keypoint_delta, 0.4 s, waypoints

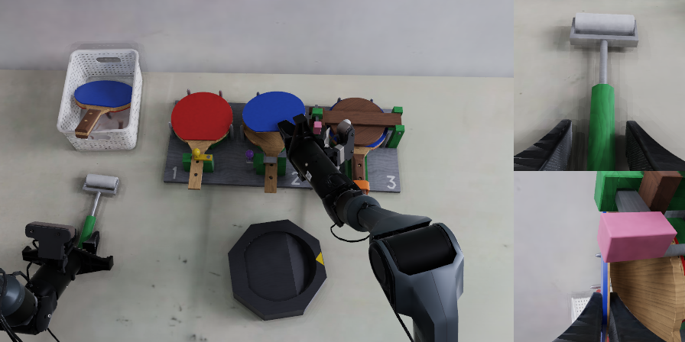R 58 853 541, -43 26 86, 11 97 -23, 4. L -338 932 340, 11 60 79, 99 -1 -12, 41. Camera 946, 0 89 46, 100 0 0

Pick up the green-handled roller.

R497501502501508498500499499 L501499502506500499497499502
